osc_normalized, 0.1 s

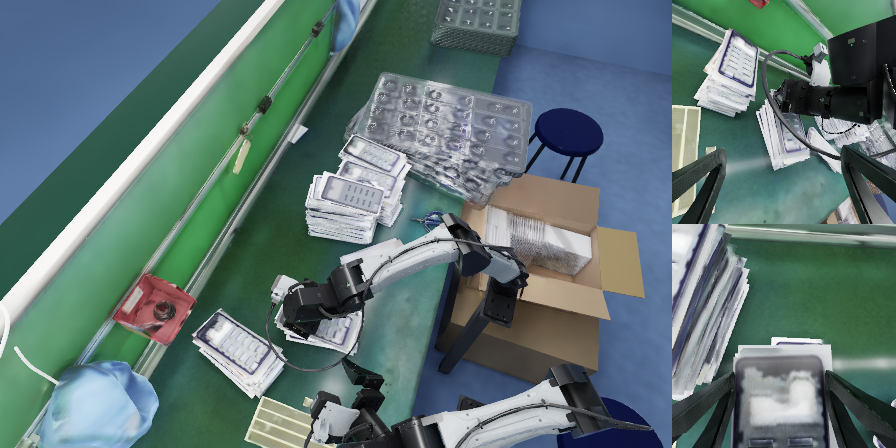R 468 106 122, 60 -3 -80, 3 -100 7, 75. L 302 250 225, 78 -50 -38, -18 -76 62, 97. Camera 221 440 1075, 22 -52 -83, -92 -39 0

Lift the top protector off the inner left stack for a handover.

[-0.001, 0.001, -0.002, 0.000, 0.000, 0.000, -0.47, 0.000, 0.000, 0.000, 0.000, 0.000, 0.000, -1.00]
